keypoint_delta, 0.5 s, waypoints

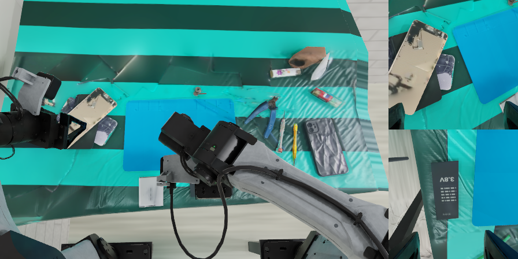R 33 687 118, -2 100 2, -3 -2 100, 54. L -272 644 228, 39 83 40, 90 -26 -34, 84. Camera 814, 0 95 31, 100 0 0

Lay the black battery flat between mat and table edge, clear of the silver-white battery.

R503500497508498491507502500 L500500500496501502504499499
